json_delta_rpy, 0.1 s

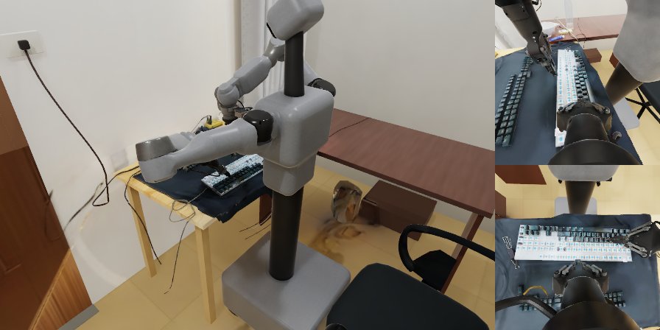R 317 -18 65, -9 2 -100, 0 100 2, 16. L 240 93 35, -12 -64 -76, -98 19 0, 0. Camera -585 946 831, 55 -65 -53, -76 -65 0

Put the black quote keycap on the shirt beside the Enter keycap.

{"right": {"position": {"x": 23.5, "y": -6.4, "z": -7.8}, "rotation": {"roll": -0.2, "pitch": 1.2, "yaw": 0.0}, "grip": 0.11}, "left": {"position": {"x": 0.0, "y": -0.3, "z": 0.1}}}
